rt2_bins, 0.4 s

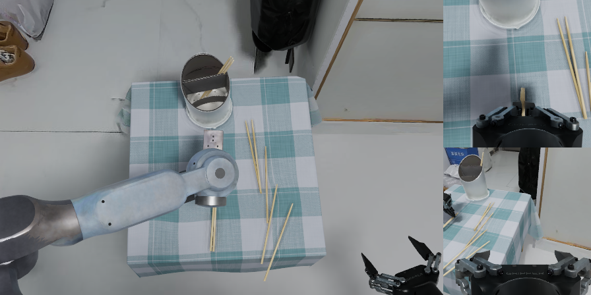R 302 -320 172, 77 24 -59, 29 -96 -1, 103. L 498 16 27, 25 -3 -97, -9 -100 0, 7. Camera 174 17 1129, 35 -1 -94, -4 -100 0

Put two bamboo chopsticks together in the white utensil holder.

0 128 128 128 128 128 128 0 141 128 183 118 72 117 255
